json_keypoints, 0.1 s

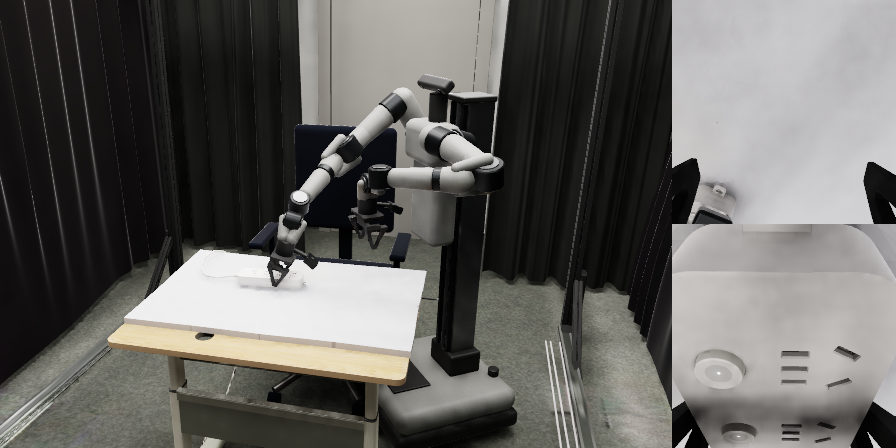R 552 63 22, 22 -12 -97, 46 89 0, 69. L 303 190 164, -2 0 -100, -5 100 0, 89. Camera 934 1713 816, -31 -89 -34, -94 33 0
{"right": {"points": [525.2, 77.5, 137.7, 531.0, 23.9, 21.6, 572.4, 102.8, 21.4]}, "left": {"points": [305.9, 189.9, 283.9, 300.9, 244.5, 164.0, 306.1, 135.3, 163.9]}}

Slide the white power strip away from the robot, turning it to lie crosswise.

{"right": {"points": [526.1, 78.2, 134.5, 538.0, 40.1, 18.1, 564.1, 87.9, 17.9]}, "left": {"points": [305.9, 189.9, 283.9, 300.9, 244.4, 164.0, 306.1, 135.3, 163.9]}}
